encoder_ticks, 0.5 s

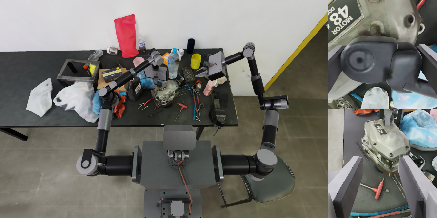R joints -18 62 60 -88 95 98 -28, 534 -148 404, 9 74 -66, 99 -12 0, 27. L joints -5 92 -14 -57 -89 102 137, 589 99 227, -1 -6 -100, 29 96 -6, 54. Camera -150 41 1261, 46 2 -89, 0 -100 -2
1841,2759,2735,1048,3124,3158,1729,27,1992,3092,1890,1396,1035,3208,3606,54

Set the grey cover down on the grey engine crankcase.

1841,2759,2735,1048,3124,3158,1729,26,1997,3090,1891,1391,1038,3205,3603,13
